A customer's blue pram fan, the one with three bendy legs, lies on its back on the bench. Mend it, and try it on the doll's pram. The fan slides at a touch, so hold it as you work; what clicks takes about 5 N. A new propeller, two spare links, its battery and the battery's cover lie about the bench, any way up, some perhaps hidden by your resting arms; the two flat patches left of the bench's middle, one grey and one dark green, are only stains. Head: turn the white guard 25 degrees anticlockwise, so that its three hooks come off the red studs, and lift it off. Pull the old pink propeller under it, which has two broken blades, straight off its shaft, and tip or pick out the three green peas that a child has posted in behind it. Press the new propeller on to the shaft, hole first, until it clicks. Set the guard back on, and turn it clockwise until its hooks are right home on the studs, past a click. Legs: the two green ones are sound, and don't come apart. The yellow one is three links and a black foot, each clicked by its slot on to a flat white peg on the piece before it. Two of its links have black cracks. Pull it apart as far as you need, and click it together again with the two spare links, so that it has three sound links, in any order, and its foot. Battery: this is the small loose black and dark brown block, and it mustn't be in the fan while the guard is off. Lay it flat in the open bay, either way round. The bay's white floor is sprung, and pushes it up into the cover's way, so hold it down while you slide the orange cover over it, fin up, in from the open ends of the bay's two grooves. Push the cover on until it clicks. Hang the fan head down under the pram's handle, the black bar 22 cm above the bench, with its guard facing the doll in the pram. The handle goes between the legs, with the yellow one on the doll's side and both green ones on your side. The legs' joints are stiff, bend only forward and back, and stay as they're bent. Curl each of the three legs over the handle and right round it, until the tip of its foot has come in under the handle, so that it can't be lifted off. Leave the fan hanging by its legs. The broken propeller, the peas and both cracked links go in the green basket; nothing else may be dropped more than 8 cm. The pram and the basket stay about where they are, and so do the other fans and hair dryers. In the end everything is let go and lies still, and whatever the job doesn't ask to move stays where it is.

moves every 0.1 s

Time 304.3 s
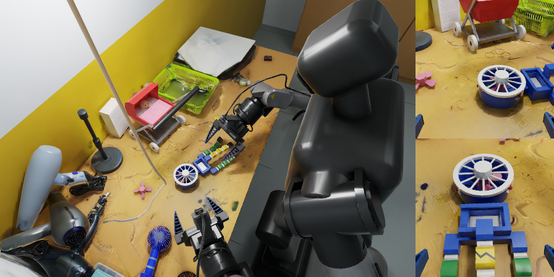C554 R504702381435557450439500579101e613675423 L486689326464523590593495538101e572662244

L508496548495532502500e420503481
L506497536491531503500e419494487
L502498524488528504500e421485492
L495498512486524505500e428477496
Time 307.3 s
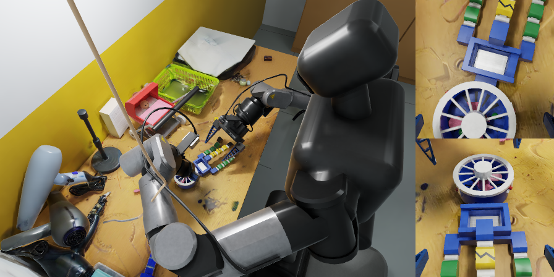C554 R504702381435557450439500579101e613675423 L481698361529588538580499440101e487629277

L489500501494502507500e495486514
L493500500496501504500e497492508
L497500501e499497504
hold
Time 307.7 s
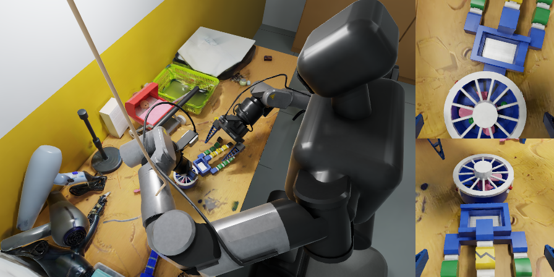C554 R504702381435557450439500579101e613675423 L478698361525591533579500439101e485626280

hold
hold
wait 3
R497503498500500500460 L500503500500500500460
R495505496500500500460 L500507499500500500460
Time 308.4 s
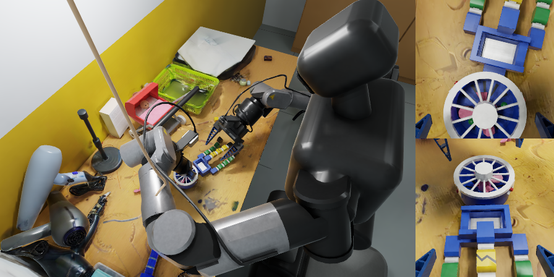C554 R504702380435557450439500579078e612675422 L478698361526591533579500439078e485626280

R494507496500501500460 L500509499500500500460
R494507497500501500467 L500508499500500500476
R495506497499500500480 L500507500500500500489
R496506498500500500493 L500507499
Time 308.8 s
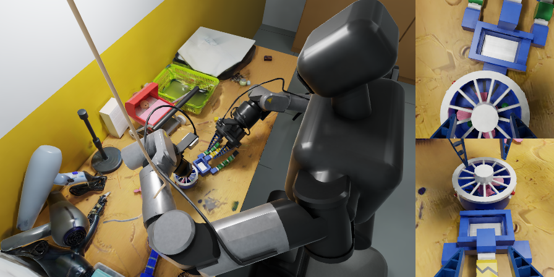C554 R502704378434557450439499579037e611676421 L478701361525591533579500438045e485627281

R497506498 L500506499e499496500
R497506498 L500506500e499496500
R496506499 L499504499
R497505499 L499503500
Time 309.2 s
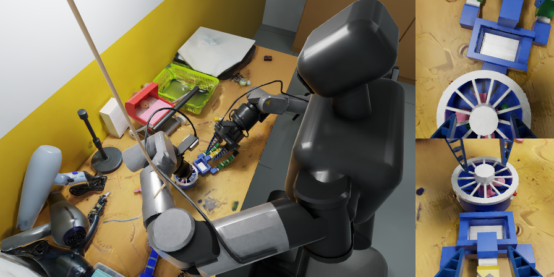C554 R500705377434557450439499579037e610677420 L478703361526591533579500439045e485627281

R497504500 L500504500
R497505500 L500505499
R497505500 L500504499
R498505499 L500504500
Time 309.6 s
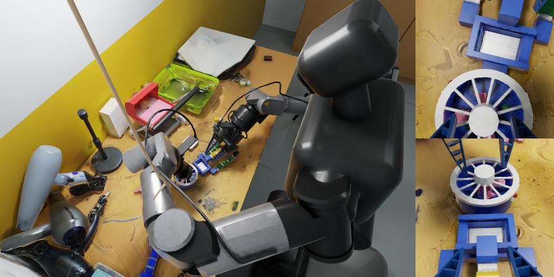C554 R499706376434557450439499579037e609678419 L478704361525591533579500439045e485627281

R497505499 L500504500
R497505499 L500505499
R497504500 L500504500
R498504500 L500504500
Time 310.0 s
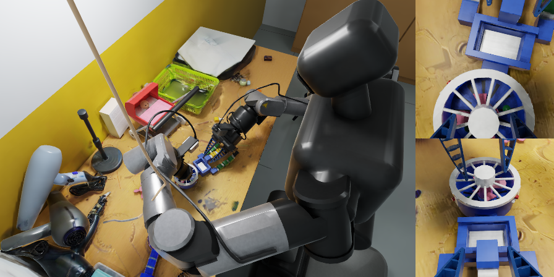C554 R498707375434557450439499579037e608678418 L478706361526591533579500438045e486628281

R498505499 L500504500
R498505499 L500504499
R499504500500500499463 L500503499500500500460
R499503502500500499463 L500502500500499500460
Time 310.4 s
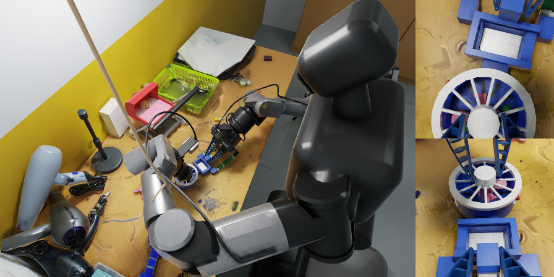C554 R497707375434557450439499579020e607678418 L478707361525591533579500439028e486628281

R500503502500500499478 L500501500500499500470
R501503501500500499483 L500501500500500500474
R501503501500501499483 L500501500500500500474
R501503501500500499483 L500501500500500500474
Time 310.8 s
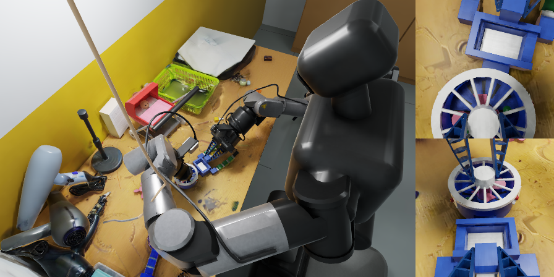C554 R497707375434557450439500579018e607678418 L478707361525591533579500439026e486628281

R501503501
R501503501
R501503501
R501503501
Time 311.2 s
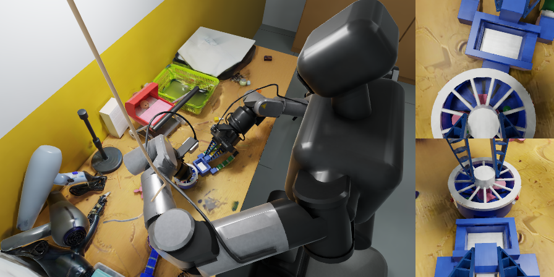C554 R497707375435557450439500579018e607678418 L478707361525591533579500439026e486628281

R501503501
R501503501
R501502501
R501502501
R501503501 L501501500500494500490
R501504501 L501501500500487500490
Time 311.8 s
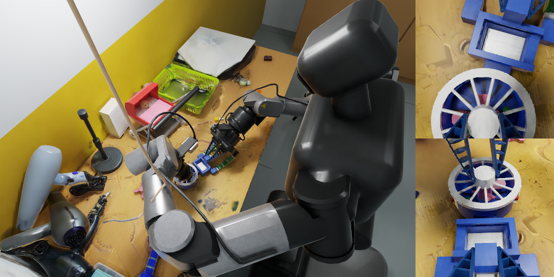C554 R497707375435557450439500579018e606678418 L478707361523591534583500444026e486628280

R501504500 L501501500501485500490
R501504500 L501501500501486500490
R501504500 L501501500500486500490
R502504501 L501501500500486500490
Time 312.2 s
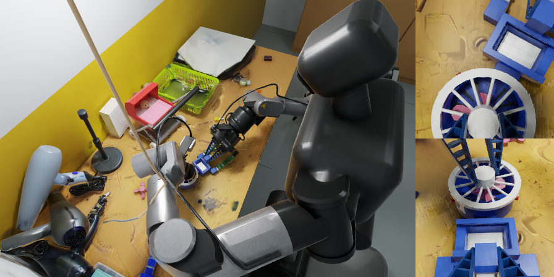C554 R497707375435557450439500579018e606678418 L477707361515591539593500464026e486627275

R502504500 L501501500501486500490
R502504500 L501501500501486500490
R502504500 L501501500500492500490
R502504500
